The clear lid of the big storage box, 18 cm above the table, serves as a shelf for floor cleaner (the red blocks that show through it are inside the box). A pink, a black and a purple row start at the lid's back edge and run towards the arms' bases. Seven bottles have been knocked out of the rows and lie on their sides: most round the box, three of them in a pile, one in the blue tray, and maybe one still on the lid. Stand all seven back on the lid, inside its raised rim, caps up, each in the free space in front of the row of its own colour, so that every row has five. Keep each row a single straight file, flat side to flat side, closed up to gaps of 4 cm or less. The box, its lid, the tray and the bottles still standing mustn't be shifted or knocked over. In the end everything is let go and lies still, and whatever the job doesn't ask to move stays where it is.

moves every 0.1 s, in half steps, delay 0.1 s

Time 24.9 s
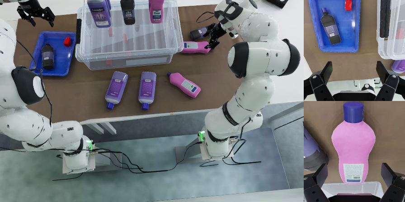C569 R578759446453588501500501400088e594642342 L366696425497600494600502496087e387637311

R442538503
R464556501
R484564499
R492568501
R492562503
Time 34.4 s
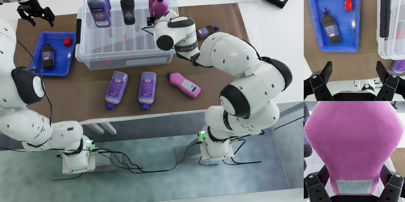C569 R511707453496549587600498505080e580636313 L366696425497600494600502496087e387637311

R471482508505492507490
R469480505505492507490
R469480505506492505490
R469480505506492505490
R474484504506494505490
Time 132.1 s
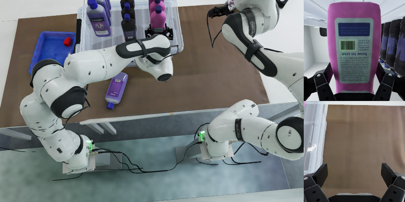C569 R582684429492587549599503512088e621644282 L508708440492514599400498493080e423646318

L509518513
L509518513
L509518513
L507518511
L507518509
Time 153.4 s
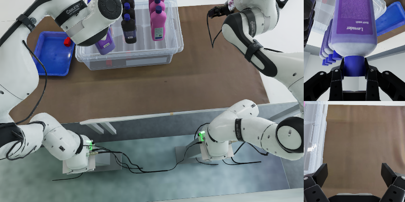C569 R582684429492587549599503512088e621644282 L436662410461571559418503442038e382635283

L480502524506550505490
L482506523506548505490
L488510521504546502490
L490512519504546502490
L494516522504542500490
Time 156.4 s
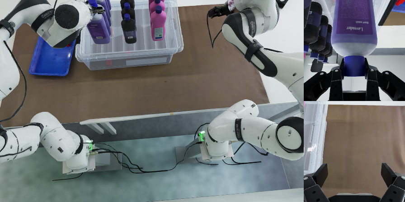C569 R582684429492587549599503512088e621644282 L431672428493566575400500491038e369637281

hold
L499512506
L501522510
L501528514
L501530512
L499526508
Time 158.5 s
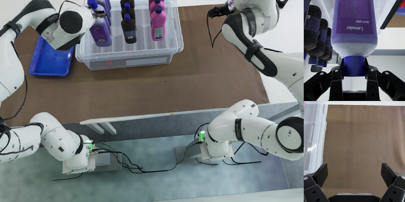C569 R582684429492587549599503512088e621644282 L431679430493566575400500491038e371637282

L496510500
L496510500498500500540
L496510500498500500540
L496510500498500500540
L498512498498500500540
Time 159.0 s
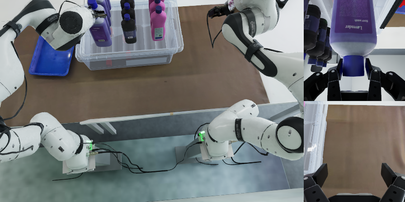C569 R582684429492587549599503512088e621644282 L430679430493565575400500491061e371637282

L502510496498500500527
L504510496498500500514
L504510496
L504508496
L504506496
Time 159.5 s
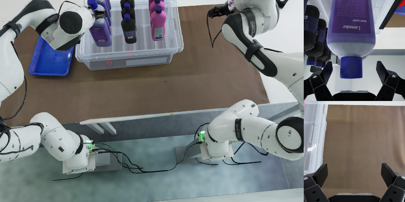C569 R582684429492587549599503512088e621644282 L430680430493566575400500491087e371637282

L504502498
L504500498
L504500498
hold
L505490486
L506480476
L506460454
L502442434
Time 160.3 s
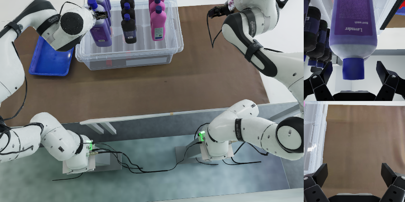C569 R582684429492587549599503512088e621644282 L432680429493566575400500491087e370637281

L491434415
L486436402
L479448398
L475464393494502497500
L473476391494504499500
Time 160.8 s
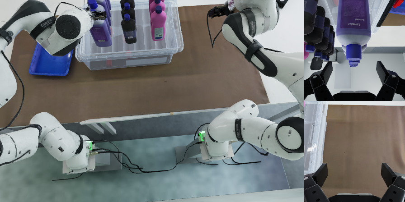C569 R582684429492587549599503512088e621644282 L432668417491564576401500489087e365640273

L472484389492504499500
L470486387494506501500
L471488391494506501500
L476494412494506501500
L477498420494506501500
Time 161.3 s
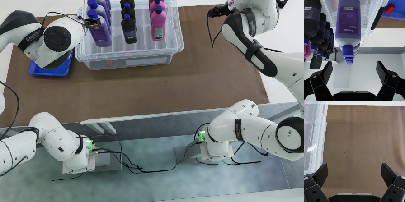C569 R582684429492587549599503512088e621644282 L428664402491564576401501488087e357646264

L480502430494506501500
L484502434494506501500
L485502438494506501500
L485502444494508501500
L486502449494508503500
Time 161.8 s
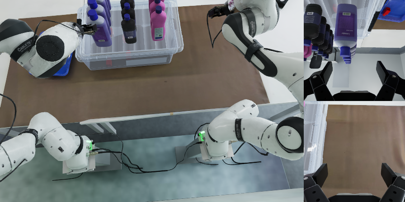C569 R582684429492587549599503512088e621644282 L426663395491564576401501488087e354650259

L486502451494508503500
L488504451494506503500
L488504451494506501500
L490504455494506501500
L489504461494506501500
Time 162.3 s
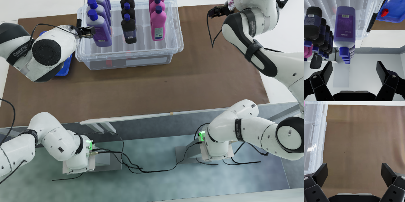C569 R582684429492587549599503512088e621644282 L425662392491564576401501488087e352652257

L491506465494506501500
L493508467494506501500
L493508469494506503500
L495508469494506503500
L494504473496506502500
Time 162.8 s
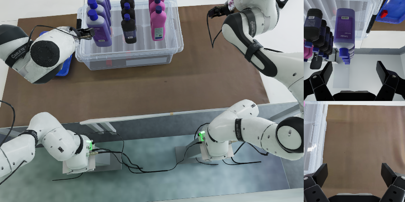C569 R582684429492587549599503512088e621644282 L425663390492565575401500489087e351653256

L496502482
L495502490
L498502498
hold
L503500506
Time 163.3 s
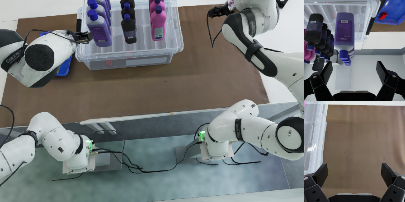C569 R582684429492587549599503512088e621644282 L424663387493566575400500491087e349655255

L503500506
L503498506
L503498506
L503498506
L503498506
L503498506
L503498506
L503498506
L503498506
L503498506
L501496506
L502496504
L502496504
hold
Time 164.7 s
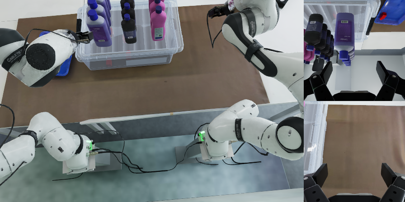C569 R582684429492587549599503512088e621644282 L424663387493566575400500491087e349655255

hold
hold
hold
hold
hold
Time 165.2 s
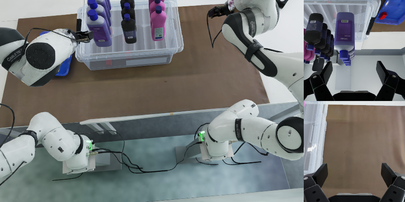C569 R582684429492587549599503512088e621644282 L424663388493566575400500491087e349654255

hold
hold
hold
hold
hold
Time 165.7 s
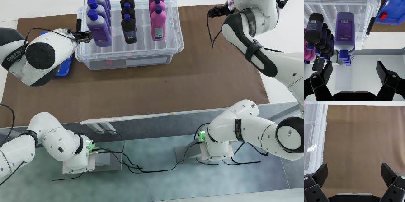C569 R582684429492587549599503512088e621644282 L424663388493566575400500491087e349654255

hold
hold
hold
hold
hold
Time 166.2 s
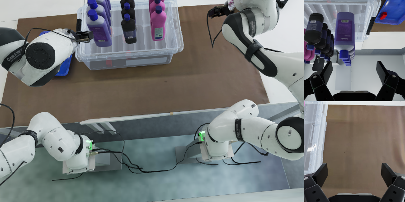C569 R582684429492587549599503512088e621644282 L424663388493566575400500491087e349654255

done
